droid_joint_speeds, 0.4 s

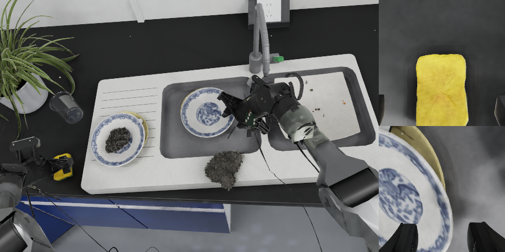R joints 27 135 -119 21 55 48, 472 22 76, 24 45 -86, -40 -77 -51, 35. L joints 45 103 -61 -33 29 56, 330 552 65, 52 14 -84, 26 -96 0, 81. Camera 19 -8 855, 48 17 -86, 7 -98 -16

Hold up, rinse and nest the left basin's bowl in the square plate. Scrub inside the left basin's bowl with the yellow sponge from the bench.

[0.01, 0.02, 0.08, 0.01, -0.10, 0.00, 0.86, -0.05, 0.19, 0.08, -0.19, -0.27, 0.13, 0.32]
